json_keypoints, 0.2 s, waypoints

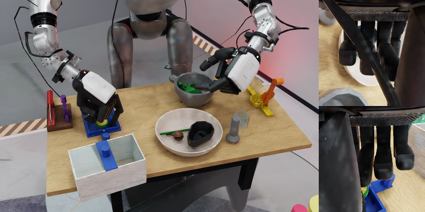R 147 -226 199, -1 -10 -99, 44 89 -10, 44, tips 6 84 207, -10 178 199, -14 78 131, -32 79 122, -51 87 115. L 169 74 317, -58 -81 -10, -78 52 35, 53, tips -53 -82 192, -71 -186 184, -50 -79 119, -66 -78 108, -83 -83 96. Camera 949 -281 874, -76 22 -62, 28 96 0
{"right": {"points": [148.0, -214.0, 318.2, 133.2, -254.9, 201.9, 161.0, -197.8, 195.8], "thumb": [5.6, 84.3, 207.0], "index": [-10.0, 178.1, 199.0], "middle": [-14.3, 78.3, 130.8], "ring": [-31.7, 79.4, 121.8], "little": [-51.5, 87.1, 115.3]}, "left": {"points": [238.1, 170.7, 329.1, 140.1, 92.4, 330.1, 197.2, 54.7, 304.8], "thumb": [-53.5, -82.2, 191.8], "index": [-71.1, -186.5, 184.0], "middle": [-49.7, -79.3, 119.1], "ring": [-65.6, -78.4, 108.1], "little": [-83.2, -83.2, 95.7]}}

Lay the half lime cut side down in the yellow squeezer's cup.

{"right": {"points": [145.8, -215.4, 314.1, 131.2, -254.1, 197.6, 157.0, -201.1, 191.8], "thumb": [5.6, 84.4, 207.1], "index": [-10.0, 177.4, 199.1], "middle": [-14.3, 78.3, 130.7]}, "left": {"points": [237.9, 170.5, 329.4, 136.3, 94.6, 331.8, 200.9, 52.0, 303.3], "thumb": [-53.7, -82.9, 192.1], "index": [-71.1, -186.3, 184.1]}}
